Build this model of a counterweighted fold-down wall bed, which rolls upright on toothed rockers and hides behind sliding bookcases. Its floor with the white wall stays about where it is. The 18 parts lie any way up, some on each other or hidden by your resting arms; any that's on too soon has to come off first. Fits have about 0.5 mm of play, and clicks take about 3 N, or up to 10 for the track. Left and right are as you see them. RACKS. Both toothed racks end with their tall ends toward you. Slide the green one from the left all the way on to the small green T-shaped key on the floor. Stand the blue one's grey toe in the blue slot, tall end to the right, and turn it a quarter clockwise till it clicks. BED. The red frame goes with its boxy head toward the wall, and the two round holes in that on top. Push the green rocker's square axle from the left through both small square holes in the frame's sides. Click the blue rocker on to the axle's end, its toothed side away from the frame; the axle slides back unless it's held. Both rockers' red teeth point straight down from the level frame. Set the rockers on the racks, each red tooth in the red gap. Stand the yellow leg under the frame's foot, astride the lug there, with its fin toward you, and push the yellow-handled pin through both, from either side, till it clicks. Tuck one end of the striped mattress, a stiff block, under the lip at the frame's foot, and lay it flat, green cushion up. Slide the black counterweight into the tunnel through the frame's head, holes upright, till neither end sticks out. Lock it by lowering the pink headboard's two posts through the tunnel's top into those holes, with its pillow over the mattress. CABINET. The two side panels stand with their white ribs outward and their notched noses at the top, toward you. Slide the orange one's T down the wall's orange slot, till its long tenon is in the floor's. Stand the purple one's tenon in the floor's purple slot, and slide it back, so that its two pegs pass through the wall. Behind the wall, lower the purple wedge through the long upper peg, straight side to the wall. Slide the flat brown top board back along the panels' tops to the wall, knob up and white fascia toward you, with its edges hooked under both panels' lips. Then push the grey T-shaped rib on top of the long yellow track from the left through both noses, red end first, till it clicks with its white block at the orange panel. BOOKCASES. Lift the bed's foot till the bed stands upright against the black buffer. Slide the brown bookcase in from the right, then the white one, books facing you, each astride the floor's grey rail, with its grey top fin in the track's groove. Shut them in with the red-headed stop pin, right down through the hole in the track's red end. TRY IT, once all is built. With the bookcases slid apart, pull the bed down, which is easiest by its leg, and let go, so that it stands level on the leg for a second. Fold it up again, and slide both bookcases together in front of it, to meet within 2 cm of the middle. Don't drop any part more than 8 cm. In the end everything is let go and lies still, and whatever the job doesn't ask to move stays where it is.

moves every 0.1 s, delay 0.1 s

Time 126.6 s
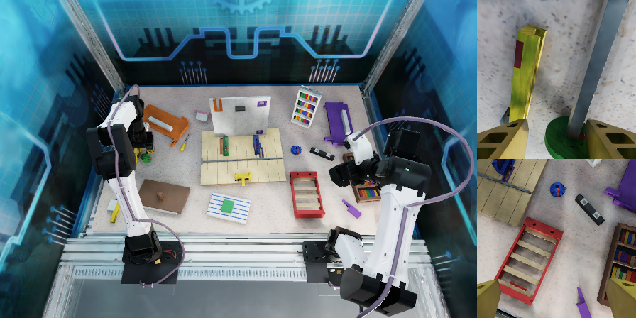C561 R573673340475581553591501541073 L394727383487598487597515518041

L486459525539491489500
L491462523538494489500
L493462522538496489500
L495460522537499491500
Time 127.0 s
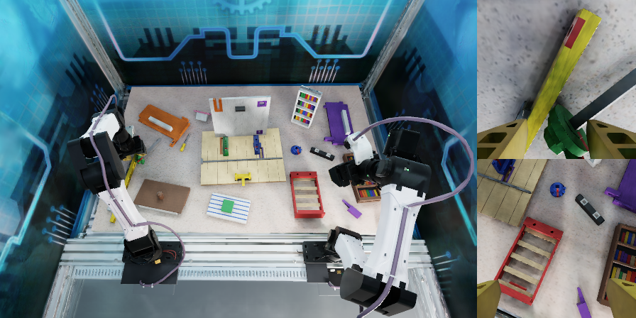C561 R573673340475581553591501541073 L389728379501600505594497534041

L496459522537501492500
L496458521537503494500
L496457520538504496500
L497458517537504498500
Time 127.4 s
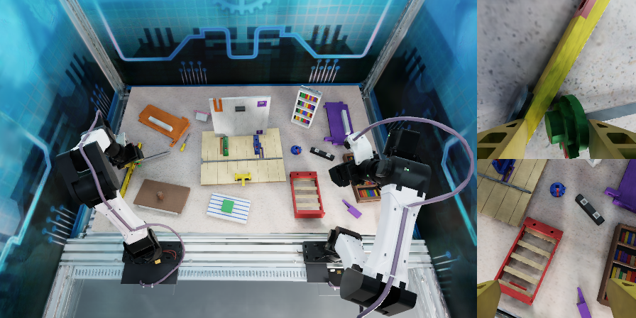C561 R573673340475581553591501541073 L389728374514596523590478539041

L498459514537505499500
L499459511537505499500
L500460507537505500500
L502460503537506501500
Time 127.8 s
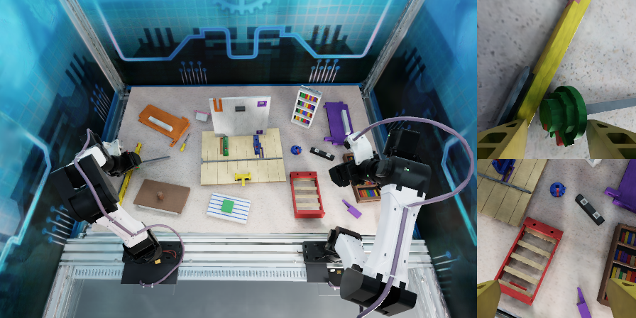C561 R573673340475581553591501541073 L390728369521588544586462535041

L503459503538506503500
L503458502538507505500
L505458501538507507500
L504460501535507509500
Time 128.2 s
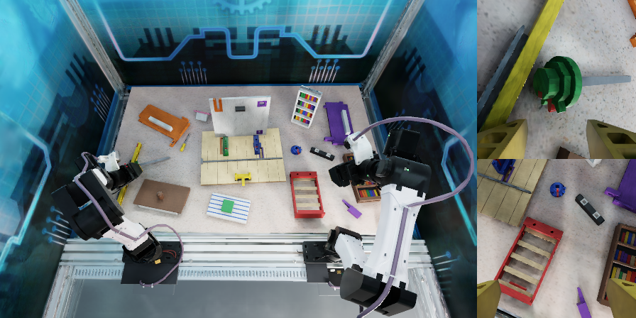C561 R573673340475581553591501541073 L393728361526575561581449528041

L501458505534507511500
L495455515530507514500
L491456521526507515500
L489457524522507515500
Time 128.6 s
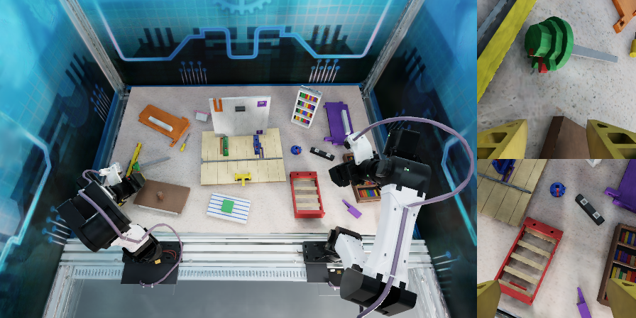C561 R573673340475581553591501541073 L397728355528565570579443522041

L489460522520506514500
L490462520518505513500
L490462520518505513500
L490466518516505512500
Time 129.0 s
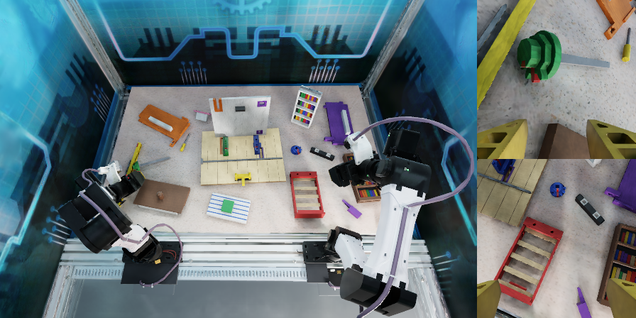C561 R573673340475581553591501541073 L397725357527562574581444517041

L492474514512504510500
L493482510507502506500
L495489507504501504500
L497494504
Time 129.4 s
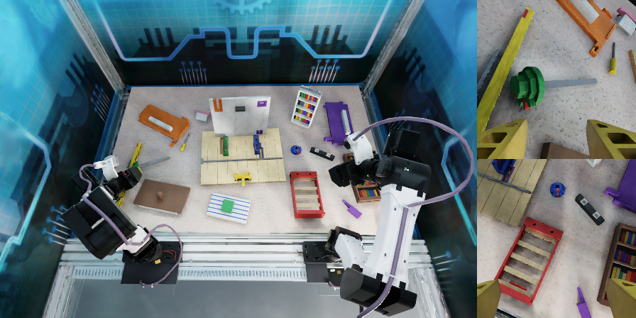C561 R573673340475581553591501541073 L395718361525555579586449508041

L499499501
hold
hold
L498501503497502506500
L496501506494505513500
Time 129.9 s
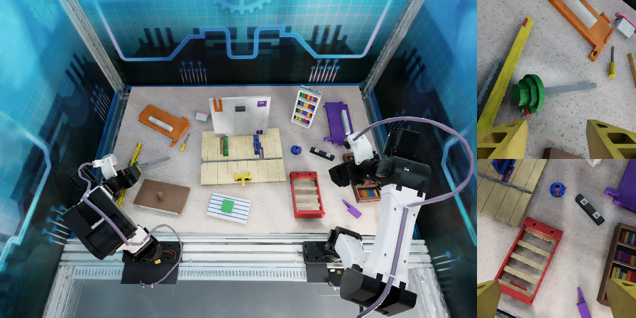C561 R573673340475581553591501541073 L394717361525554580587451507041

L495499510491509520500
L496502510487511523500
L497505506484511524494
L498508503482512524494
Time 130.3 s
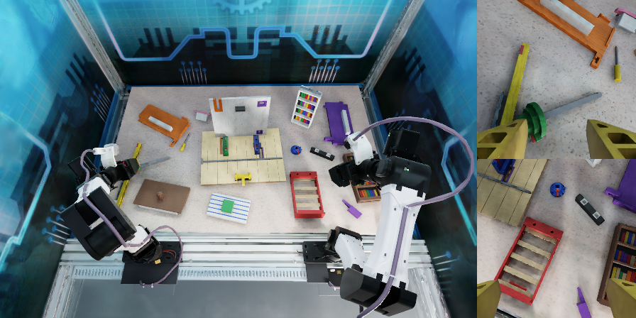C561 R573673340475581553591501541073 L393711368522559578595470496040

L499510499480513526495
L500510498479515527500
L502511496476519531500
L504512493473523535500
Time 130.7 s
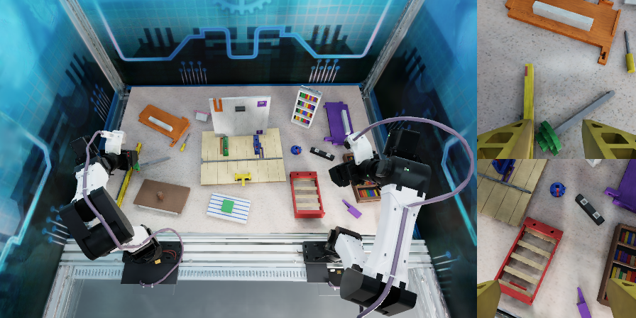C561 R573673340475581553591501541074 L393705374516570570598497481034

L506521487469527537500
L506529481466530538500
L505535474464531538500
L503534471463533539500
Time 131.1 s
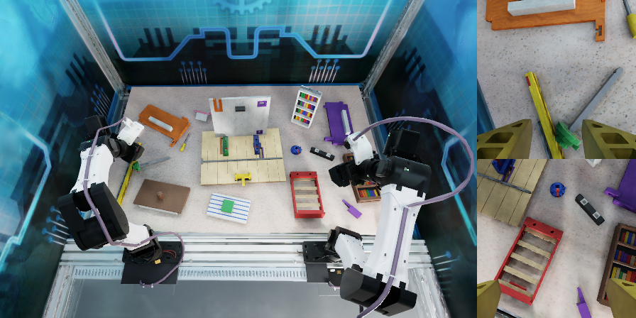C561 R573673340475581553591501541074 L398704377506584554583525451034

L500527470464534538500
L497520472466534537500
L494516475471525529500
L494514477476517521500
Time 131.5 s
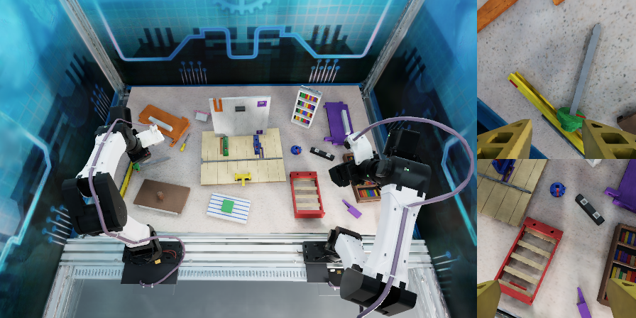C561 R573673340475581553591501541074 L403707376491594534549533420034

L491514478481509514500
L491513480485504510500
L491513482487501508500
L493513483488500506500
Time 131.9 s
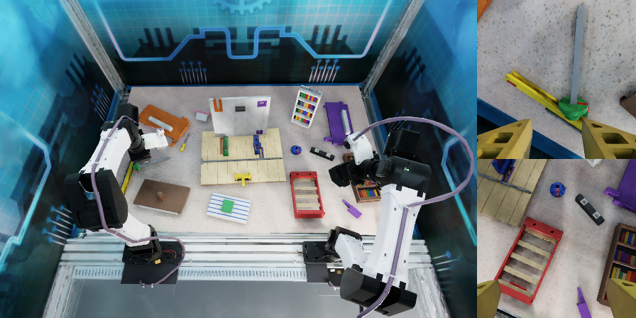C561 R573673340475581553591501541074 L403708374485595528536531412034

L494512484489499506500
L494512485489499505500
L495510487491499504500
L495506490494499503500
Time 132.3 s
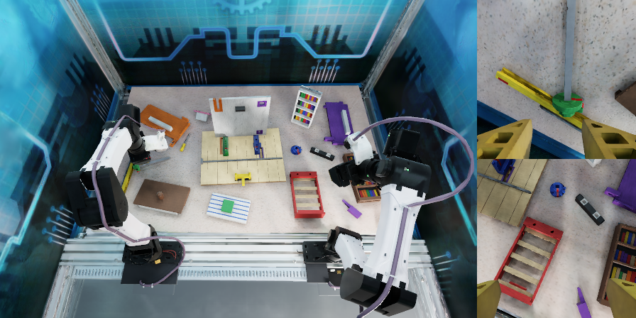C561 R573673340475581553591501541074 L402710372482596522535527410034

L497502494497499502500
L499501497
hold
hold
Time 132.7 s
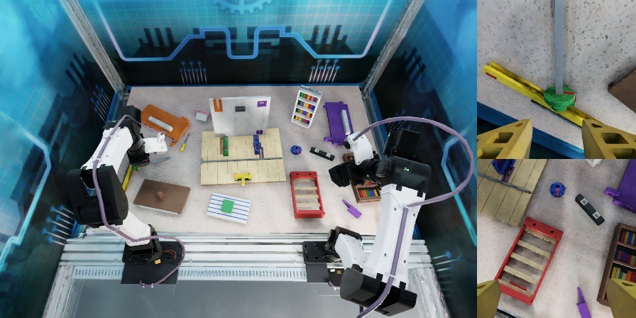C561 R573673340475581553591501541074 L401711370479596518535524409034

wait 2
L498511504502500500500
L496520508503500501500
L495532508504500501500
L493537509504500501500
L493527509504500501500
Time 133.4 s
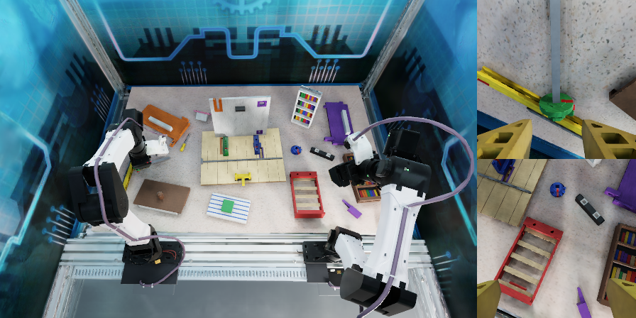C561 R573673340475581553591501541074 L401716370479596517534524409034

L493521512505500501500
L492518512506500501500
L492520509504500501500
L493516505
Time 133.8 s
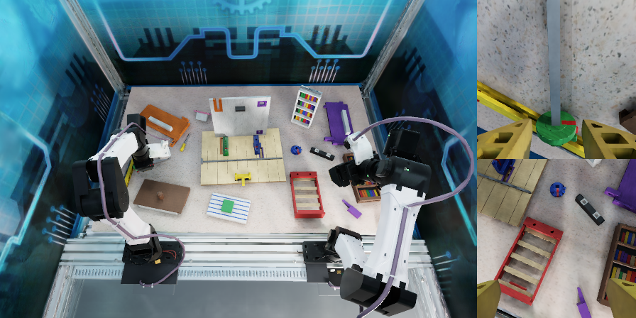C561 R573673340475581553591501541074 L401723372479596519534525409034

L493514505
L492512504
L492514503
L492514502
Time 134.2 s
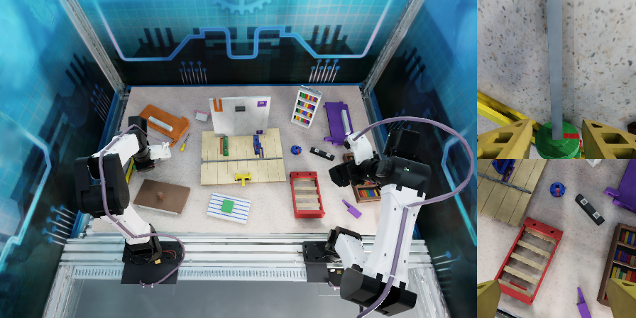C561 R573673340475581553591501541074 L400726373479596520533526409034

L493513501501499500500
L493513500
L494513500
L494511499
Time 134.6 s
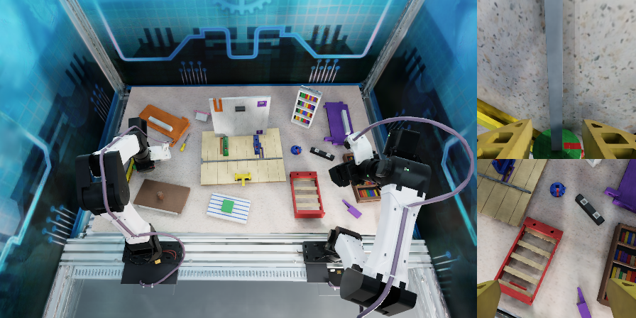C561 R573673340475581553591501541074 L400729374479596519533526409034

L495508500
L495506500
L495505500
L495506499
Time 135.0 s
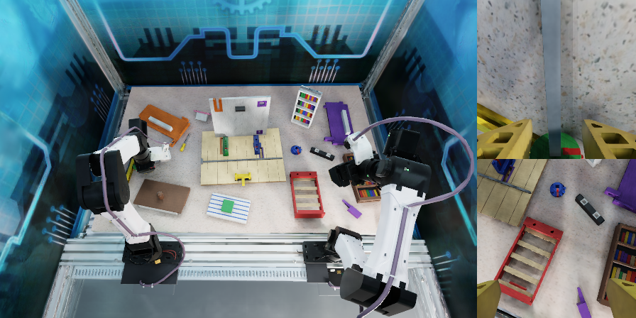C561 R573673340475581553591501541074 L399730374479596519533526409034

L495506499
L497505499
L499502501
hold
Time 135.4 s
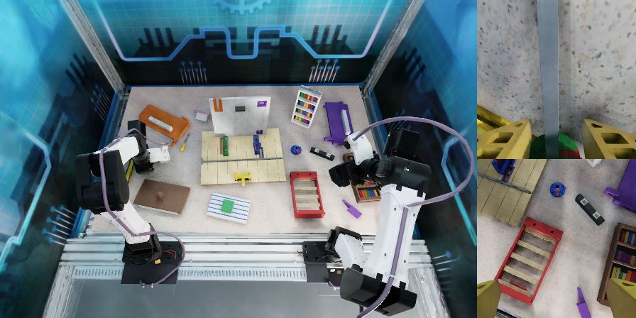C561 R573673340475581553591501541074 L398731373478596520534526410034

hold
hold
hold
hold
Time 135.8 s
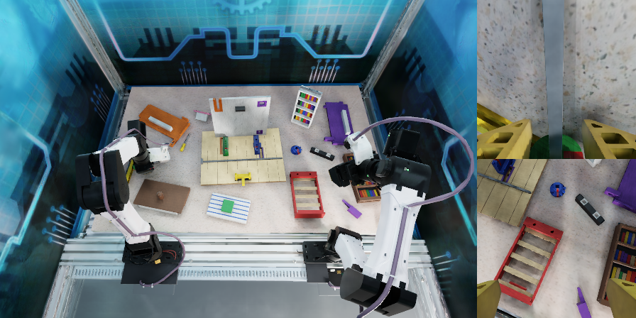C561 R573673340475581553591501541074 L398731374478595521534527410034

L500501499499500500465
L500501499499500500465
L500501499499500500487
L500500499499500500492
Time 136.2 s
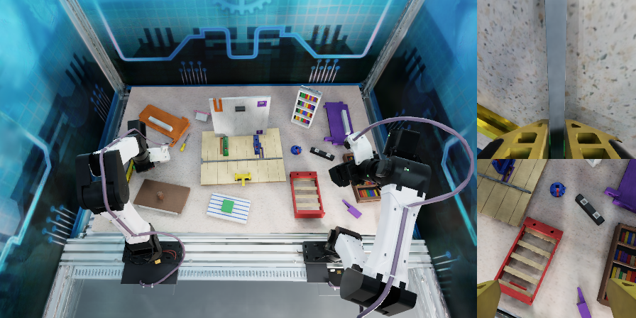C561 R573673340475581553591501541074 L398731374478595521534527410009

L500500499499500500492
L500500499499500500492
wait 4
L501492498499499500492
L501484496498498500492
L499474499500495501492
L497464505503491502492
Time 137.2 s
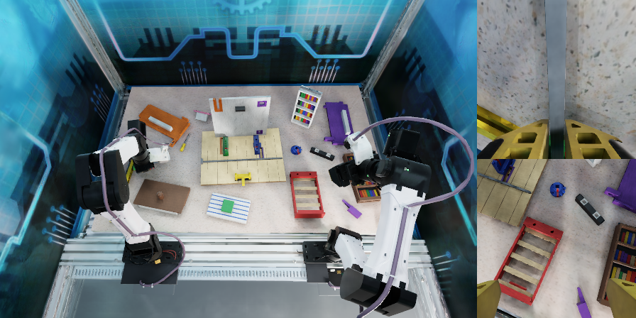C561 R573673340475581553591501541074 L398730373479596518534525409009

L492460513507479506492
L487458517510469510492
L486462519513460514492
L489470519513455516492
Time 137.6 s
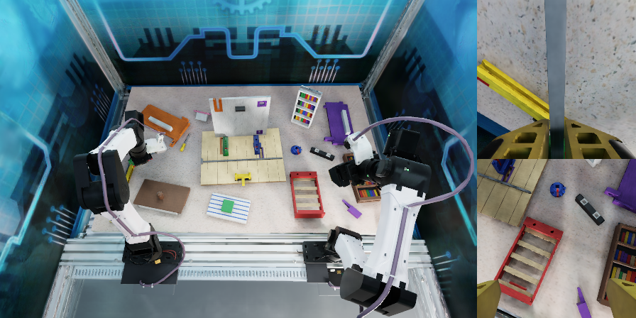C561 R573673340475581553591501541074 L395721377471594518549531419009

L494489515511453518492
L496500513510453520492
L499505511511457522492
L500505510513461524492
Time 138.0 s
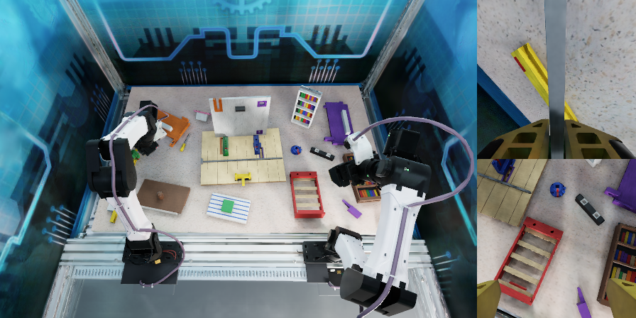C561 R573673340475581553591501541074 L395721384452587509571545446009

L501505510515467525492
L502507510516472525492
L500508506513482519492
L498508502509490513492
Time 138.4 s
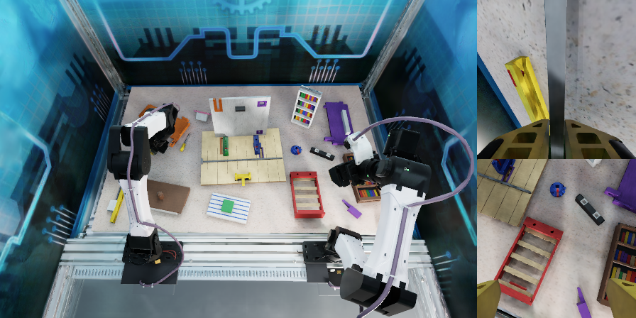C561 R573673340475581553591501541074 L397728388435576499573563473009

L497504499505495508492
L497506498502497506492
L497505498501499505492
L498504497500500504492
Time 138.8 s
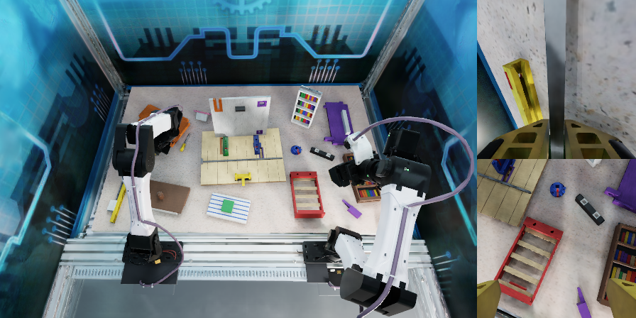C561 R573673340475581553591501541074 L397730388431572499571568482009

L499504497499500503492
L499504496499500503492
L499504496499500503492
L499504496499500503492
L499504496
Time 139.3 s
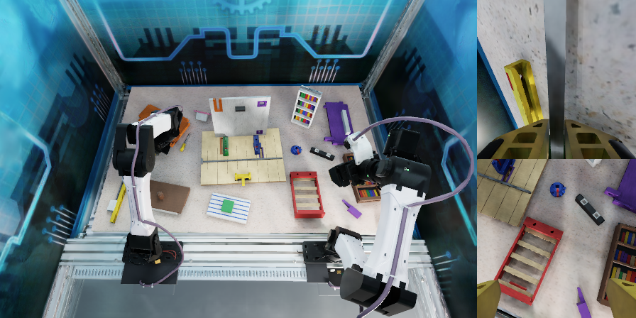C561 R573673340475581553591501541074 L397730389430571499570569482009

L500504497
L500504497
L500504497
L500504497
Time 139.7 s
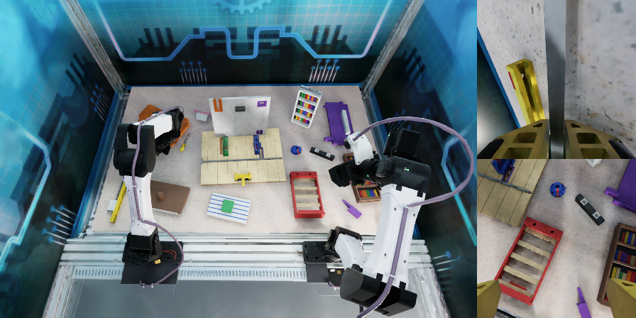C561 R573673340475581553591501541074 L397730388428569500568571482009

L501504497
L501503497
L501503498
L501501499499500499492
L501501499499500499514
L501501499499500499512
L501501499499500499509
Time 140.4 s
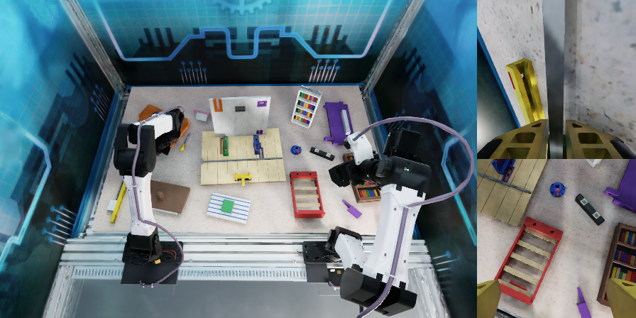C561 R573673340475581553591501541074 L396730388427568500567572482015

L500500500500500500500
L500500500
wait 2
L505495500
L509491499501499498500
L513485499
L517480499
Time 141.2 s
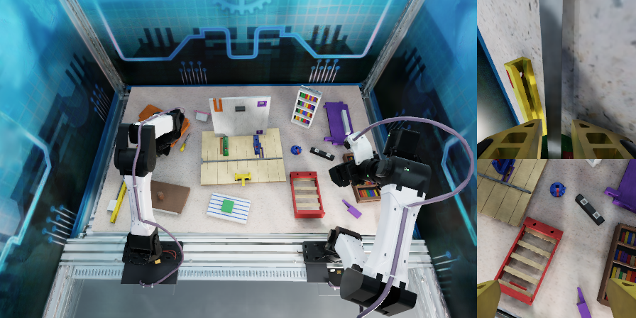C561 R573673340475581553591501541074 L397730388427568499567572482019

L522473500
L525467504
L524464508503500500500
L522463510504501500500
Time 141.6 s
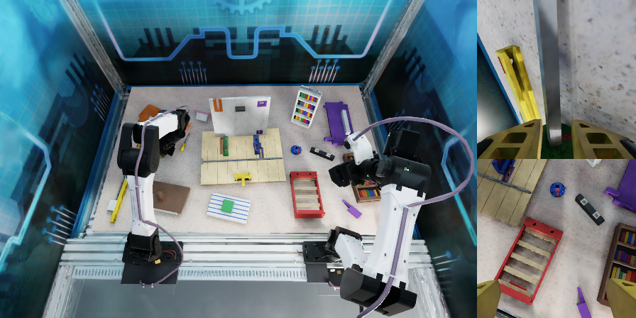C561 R573673340475581553591501541074 L402728386428569497568570480019

L514469508504500500500
L508475505503500500500
L503478505503500501500
L502479506504500501500
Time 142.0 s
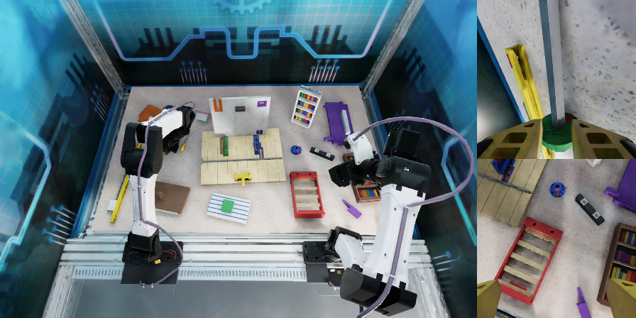C561 R573673340475581553591501541074 L406725387428569497568570480019

L503479508504500501500
L503478509505501500500
L502481508504501500500
L501486504503501501500
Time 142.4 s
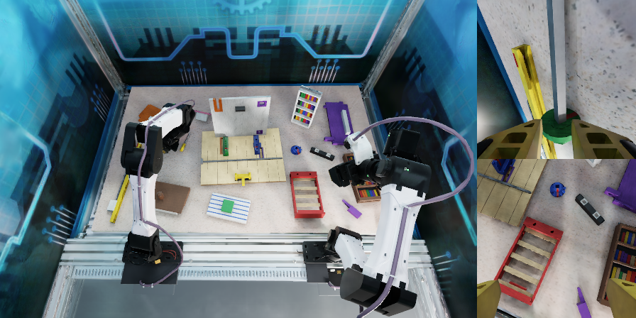C561 R573673340475581553591501541074 L407723388428569497569570481019

L501488502
L500489503503501501500
L500490503503500500500
L499490503503500500500
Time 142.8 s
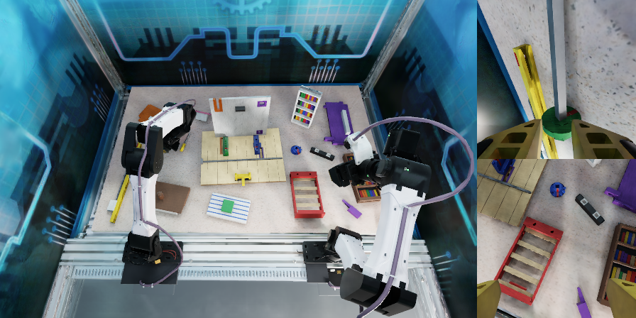C561 R573673340475581553591501541074 L407722388428569497568570480019

L498491503503500500500
L498494502
L498497501
hold
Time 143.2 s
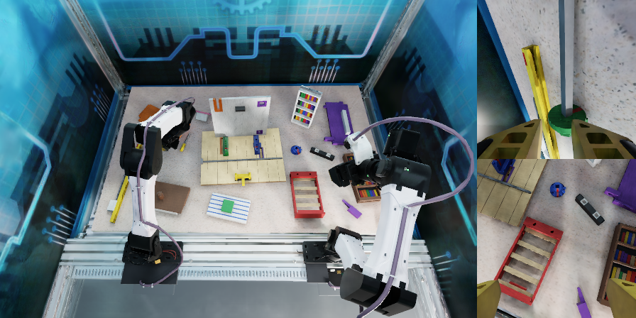C561 R573673340475581553591501541074 L408720388428570499569570482019

L498501500
L498502500
L499501500
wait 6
L506498502503500492514
L511494504506499484514
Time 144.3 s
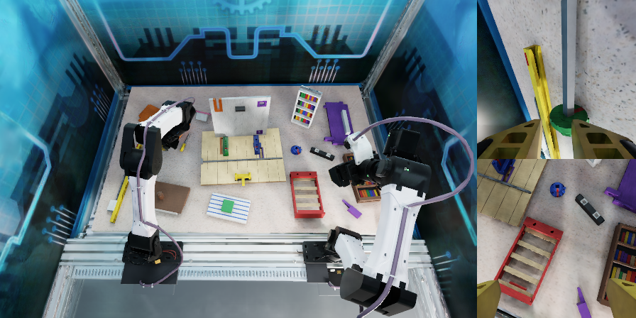C561 R573673340475581553591501541074 L407719389428569500568571482022

L523482510513500472521
L532471515518501462515
L521477510521500454508
L509488504522500449500
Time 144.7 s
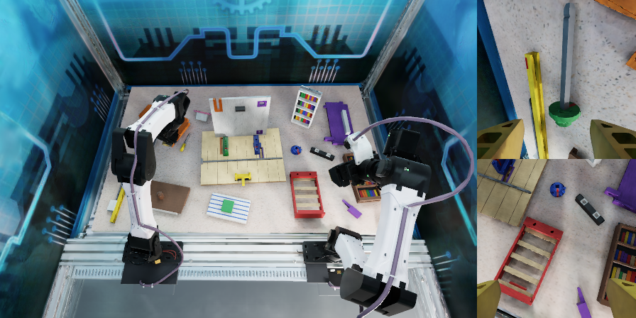C561 R573673340475581553591501541074 L412711391445583509582556491047

L493508493520500452500
L488518493521501456500
L494519497522504463500
L500512503525506468500
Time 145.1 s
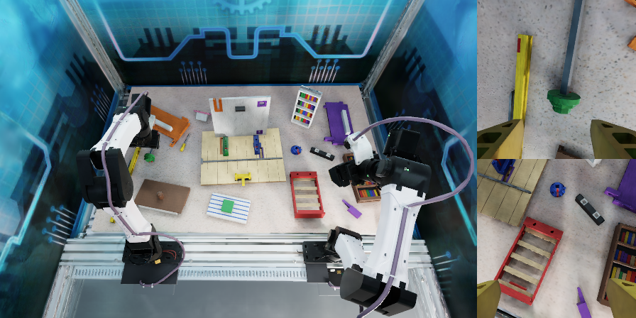C561 R573673340475581553591501541074 L402712381479596519598521506047

L503503507528507474500
L503497507529507478500
L502493505530507481500
L501492504531508483500
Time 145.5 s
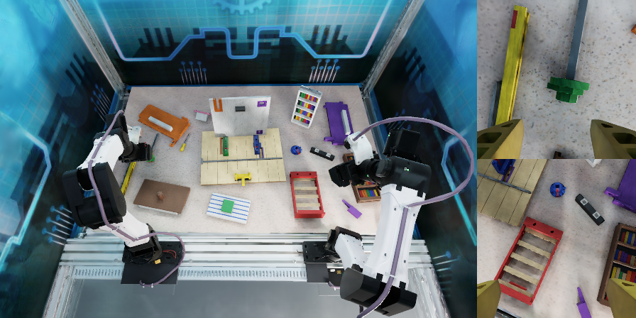C561 R573673340475581553591501541074 L398717374499594534599497511047

L502491500533508485500
L503489497534509486500
L505486494537510489500
L507482493539511492500
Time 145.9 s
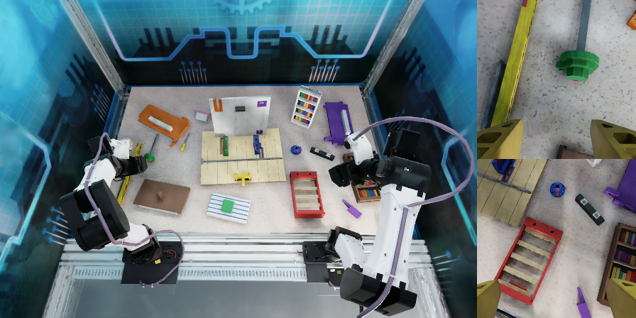C561 R573673340475581553591501541074 L395720365509584553598482511047

L509482495536511496500
L509481498532510498500
L508480507525510500500
L507481511520510500500
